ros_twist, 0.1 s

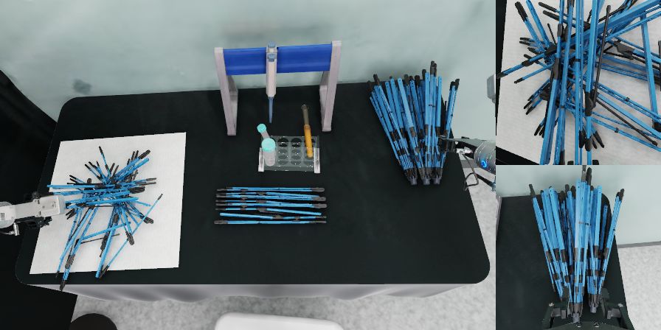R 531 -396 182, 64 -2 -77, -5 -100 -2, 40. L 404 587 80, 41 -7 -91, -90 -19 -39, 24. Camera 152 -11 876, 42 10 -90, 3 -100 -9

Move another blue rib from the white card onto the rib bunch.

right_twist: {linear: {x: 0.000, y: 0.000, z: 0.000}, angular: {x: 0.00, y: 0.00, z: 0.00}}
right_gripper: {position: 0.040}
left_twist: {linear: {x: -0.004, y: -0.129, z: 0.124}, angular: {x: 0.53, y: 0.06, z: 0.07}}
left_gripper: {position: 0.000}
